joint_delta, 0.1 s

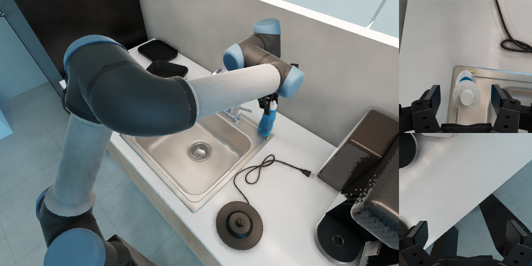R joints -204 -117 113 -87 -91 17, 327 -253 304, -1 -1 -100, -66 -75 1, 85. L joints -187 -55 70 -110 -108 75, 743 221 163, 4 -31 -95, -99 -12 0, 55. Camera 150 -7 746, 43 45 -79, 71 -70 -1

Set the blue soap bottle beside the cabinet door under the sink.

L499503505494500499496
